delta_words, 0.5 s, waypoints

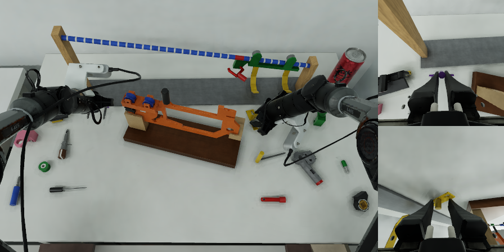R 185 684 422, -43 87 26, -53 0 -85, 31. L -271 638 448, 3 83 56, 100 0 -5, 12. Camera 705, -1 87 50, 100 1 0

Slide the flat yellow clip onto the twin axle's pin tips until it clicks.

R left 1 up 1 away 4 tipaway 1 close 1 L right 0 close 12
